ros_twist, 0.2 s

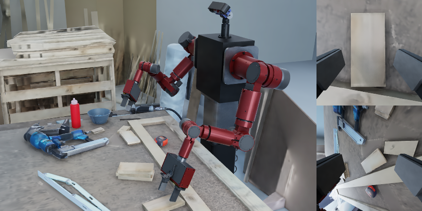R 489 -250 162, 51 39 -77, -47 -62 -62, 78. L 524 516 57, 42 7 -91, 17 -99 0, 78. Camera 990 1675 893, -32 -88 -34, -94 34 0

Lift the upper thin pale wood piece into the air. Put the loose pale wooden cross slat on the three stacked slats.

right_twist: {linear: {x: 0.040, y: -0.015, z: -0.015}, angular: {x: 0.08, y: 0.14, z: -0.17}}
right_gripper: {position: 0.077}
left_twist: {linear: {x: 0.000, y: 0.000, z: 0.000}, angular: {x: 0.00, y: 0.00, z: 0.00}}
left_gripper: {position: 0.078}
